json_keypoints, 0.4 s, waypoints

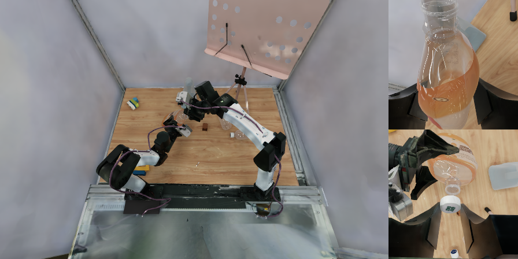R 335 51 258, 26 69 -67, 96 -19 18, 29. L 364 137 162, 93 -38 -4, -27 -60 -75, 57. Camera -146 8 964, 49 3 -87, 1 -100 -3
{"right": {"points": [303.2, -32.1, 338.7, 311.3, 55.7, 253.8, 358.4, 46.5, 262.8]}, "left": {"points": [253.1, 182.2, 166.0, 353.6, 113.7, 132.7, 374.9, 160.5, 190.5]}}

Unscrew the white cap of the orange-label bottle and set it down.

{"right": {"points": [309.6, -67.9, 319.1, 327.1, -0.2, 221.1, 346.4, -4.7, 223.4]}, "left": {"points": [266.0, 235.8, 145.5, 370.4, 176.4, 127.2, 383.6, 205.6, 148.5]}}
